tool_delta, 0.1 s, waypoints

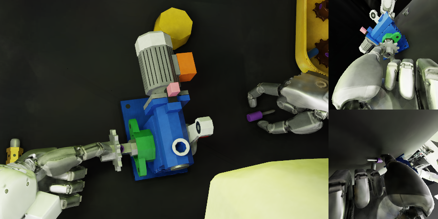R 413 889 290, -48 87 -16, 32 1 -95, 29, tips -47 -79 198, -44 -115 198, -22 -77 100, -1 -79 92, 17 -86 81. L 106 824 182, 98 0 21, 0 100 1, 26, tips -45 81 195, -44 117 197, -21 76 100, 0 78 94, 19 84 83. Camera 900, 23 93 30, 97 -24 0

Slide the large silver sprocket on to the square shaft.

R500501502499500500499 L500500521500500500474i500500500m500500500
